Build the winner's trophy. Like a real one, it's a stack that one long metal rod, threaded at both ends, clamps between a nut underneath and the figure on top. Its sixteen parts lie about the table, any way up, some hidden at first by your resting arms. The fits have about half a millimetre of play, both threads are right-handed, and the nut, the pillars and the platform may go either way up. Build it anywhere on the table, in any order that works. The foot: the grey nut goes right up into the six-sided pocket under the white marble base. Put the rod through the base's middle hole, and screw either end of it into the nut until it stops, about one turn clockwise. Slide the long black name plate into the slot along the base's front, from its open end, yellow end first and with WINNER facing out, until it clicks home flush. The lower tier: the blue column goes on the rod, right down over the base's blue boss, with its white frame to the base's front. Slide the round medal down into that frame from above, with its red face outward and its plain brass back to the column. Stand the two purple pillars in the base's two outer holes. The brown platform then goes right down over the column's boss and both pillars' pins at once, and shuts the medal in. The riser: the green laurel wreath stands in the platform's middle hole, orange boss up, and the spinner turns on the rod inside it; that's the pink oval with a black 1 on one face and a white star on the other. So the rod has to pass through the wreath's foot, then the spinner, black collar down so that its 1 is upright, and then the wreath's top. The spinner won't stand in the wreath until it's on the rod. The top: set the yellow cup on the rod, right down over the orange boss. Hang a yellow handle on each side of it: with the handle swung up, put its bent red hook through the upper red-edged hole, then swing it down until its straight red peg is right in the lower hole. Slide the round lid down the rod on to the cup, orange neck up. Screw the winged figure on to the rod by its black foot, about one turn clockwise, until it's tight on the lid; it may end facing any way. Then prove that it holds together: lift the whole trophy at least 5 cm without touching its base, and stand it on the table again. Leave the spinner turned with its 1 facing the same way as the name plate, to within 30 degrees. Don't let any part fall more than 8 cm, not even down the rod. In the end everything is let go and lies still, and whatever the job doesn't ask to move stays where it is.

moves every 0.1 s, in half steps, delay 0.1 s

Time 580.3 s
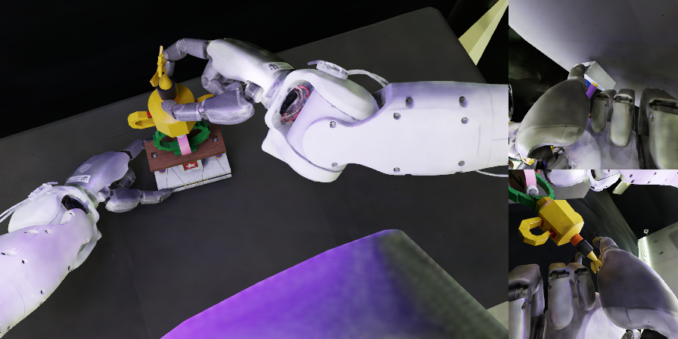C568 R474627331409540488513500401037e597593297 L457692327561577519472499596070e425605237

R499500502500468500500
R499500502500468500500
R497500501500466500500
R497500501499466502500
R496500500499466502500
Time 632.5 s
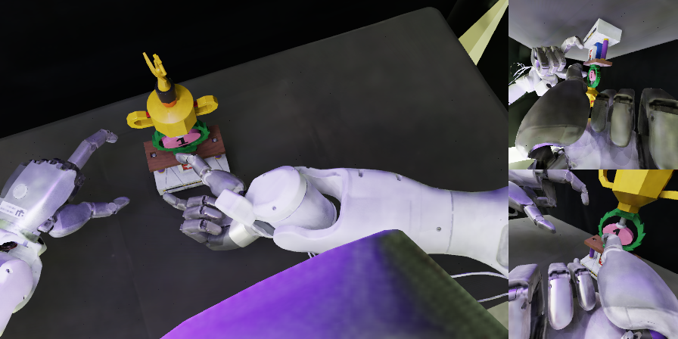C568 R469670315415495552536421551072e590631282 L446662316556567549485450585083e408600211

R507500490
R509500491
R508502493
R505502494
R505500494
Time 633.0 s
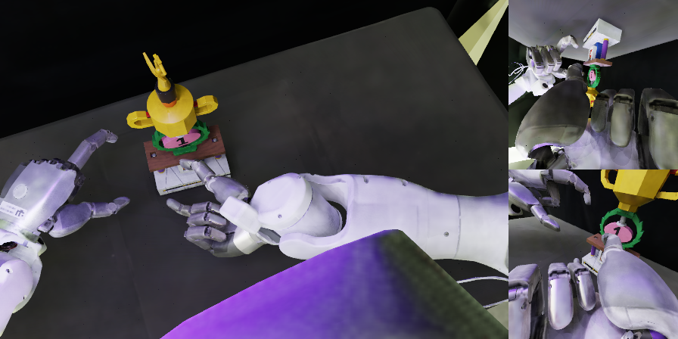C568 R470670313415495552536421551072e592631282 L446662316556567549485450585083e408600211

R505500494
R504500495
R503500497
R502500496
R501500494
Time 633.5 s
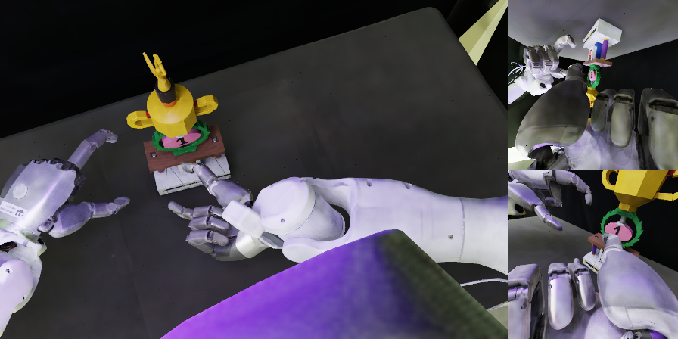C568 R471669311415494552536421551072e593631281 L446662316556567549485450585083e408600211

R501500494
R501500494
R501502492
R501502492
R501500494
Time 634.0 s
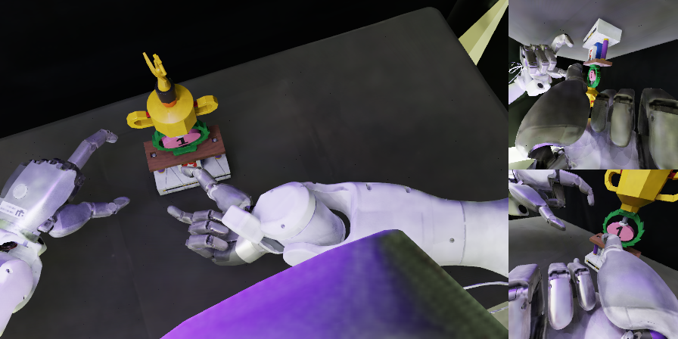C568 R471669310415494552536422551072e594632281 L446662316556567549485450585083e408600211

R500500496
hold
hold
hold
hold
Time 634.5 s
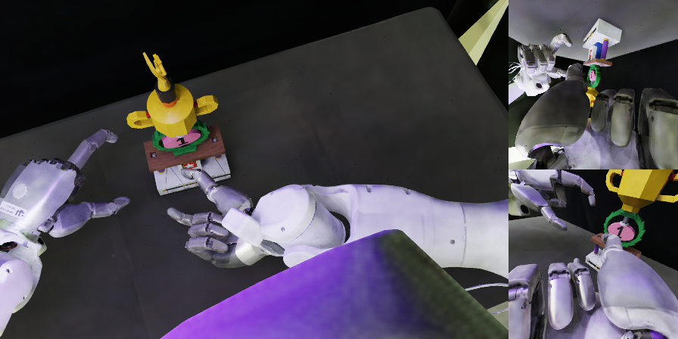C568 R471669309415494552536421551072e594632280 L446662316556567549485450585083e408600211

hold
hold
hold
hold
hold
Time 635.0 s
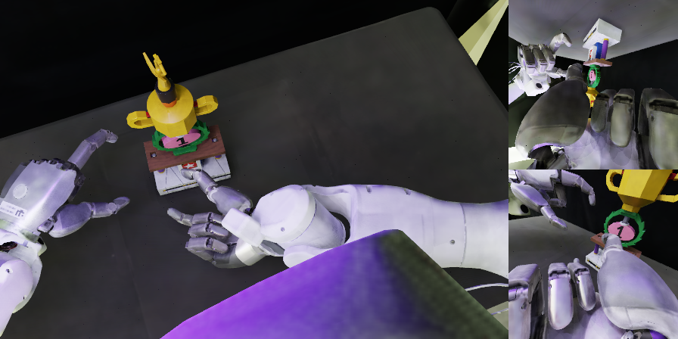C568 R471669309415495552536421551072e594632280 L446662316556567549485450585083e408600211

hold
hold
hold
hold
hold
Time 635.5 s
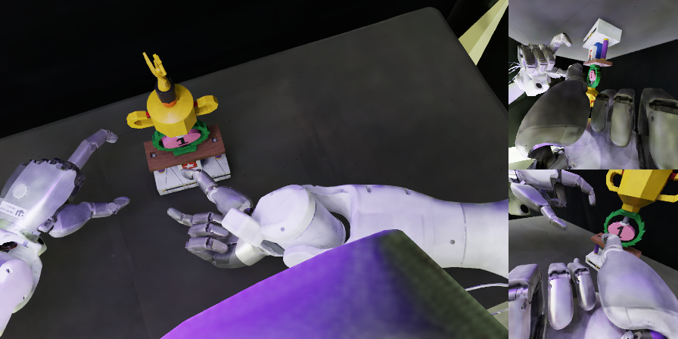C568 R471669309415495552536421551072e594632280 L446662316556567549485450585083e408600211

done
